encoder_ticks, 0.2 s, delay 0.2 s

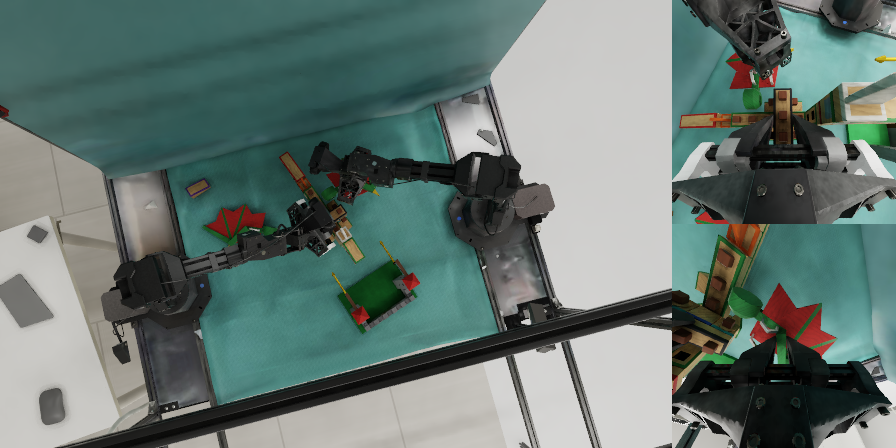R joints -26 13 9 0 70 9, 170 -107 123, -1 -2 -100, 83 -56 0, 15. L joints 5 5 26 31 19 -41, 83 -10 143, 24 -64 -73, -94 -35 0, 31. Camera -94 22 1495, 12 -4 -99, -24 -97 1
1758,2193,2147,2049,2839,2146,15,2108,2110,2338,2402,2269,1583,31

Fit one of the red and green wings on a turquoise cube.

1764,2173,2160,2048,2834,2158,0,2108,2110,2339,2402,2269,1582,0
